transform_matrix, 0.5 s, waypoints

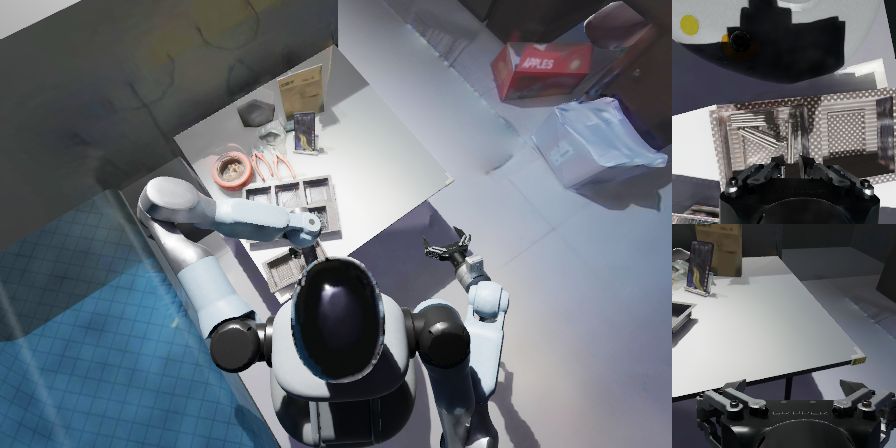R 308 -337 150, 81 19 -56, 26 -97 4, 104. L 278 114 35, -3 11 -99, -26 96 12, 18. Camera -2 -2 1281, 30 -1 -95, -6 -100 -1
right matrix: 0.528 0.257 0.809 0.308 0.179 -0.965 0.190 -0.337 0.830 0.045 -0.556 0.150; gripper: 0.104
left matrix: -0.964 -0.265 -0.031 0.278 -0.266 0.957 0.111 0.114 0.001 0.115 -0.993 0.035; gripper: 0.018

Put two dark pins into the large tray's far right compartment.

left matrix: -0.962 -0.272 -0.033 0.277 -0.274 0.955 0.111 0.116 0.001 0.116 -0.993 0.014; gripper: 0.017
